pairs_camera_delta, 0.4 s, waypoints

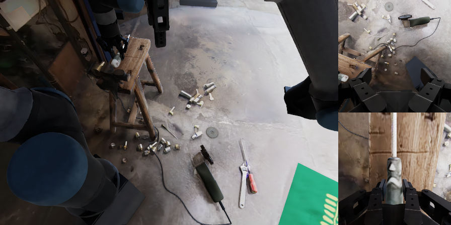R -227 -252 716, 0 55 84, 99 9 -6, 29. L -28 -179 359, 0 57 82, 22 80 -55, 85. Camera 506, 0 -55 -83

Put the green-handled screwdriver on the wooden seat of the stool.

R: position x=-1 y=+12 z=+17 rotation rx=+0.0 ry=+0.0 rz=+0.1 grip=-29
